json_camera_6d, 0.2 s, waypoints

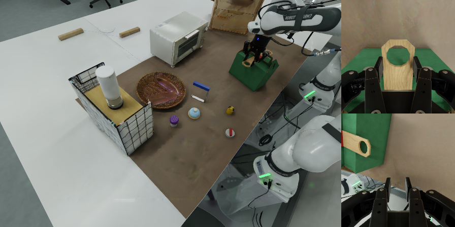R 727 -470 990, -38 80 47, 52 -23 82, 26. L 438 -289 912, -7 57 82, -58 -69 43, 48. Camera 716, 6 -57 -82
{"right": {"position": [0.727, -0.470, 0.990], "rotation": [-0.762, -0.558, 0.328, 0.523, -0.232, 0.820], "gripper": 0.026}, "left": {"position": [0.438, -0.289, 0.912], "rotation": [-0.812, 0.442, -0.381, -0.579, -0.691, 0.433], "gripper": 0.048}}

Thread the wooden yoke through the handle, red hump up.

{"right": {"position": [0.726, -0.470, 0.990], "rotation": [-0.763, -0.557, 0.329, 0.523, -0.232, 0.820], "gripper": 0.026}, "left": {"position": [0.439, -0.289, 0.912], "rotation": [-0.813, 0.446, -0.374, -0.578, -0.689, 0.437], "gripper": 0.068}}
